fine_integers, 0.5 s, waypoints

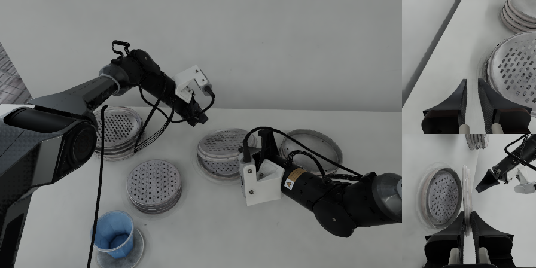R 368 -68 88, 79 49 -36, 30 20 93, 12. L 512 33 67, 15 -66 -74, -94 -32 9, 16. Camera 23 48 496, 70 -3 -71, -1 -100 3
36793,-6822,8755,10583,19412,13218,1150,51249,3332,6718,20956,-14518,7283,1564

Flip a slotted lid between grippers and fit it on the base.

36920,-6571,8810,10617,19228,13481,0,51907,2623,6559,19660,-16016,8198,1582
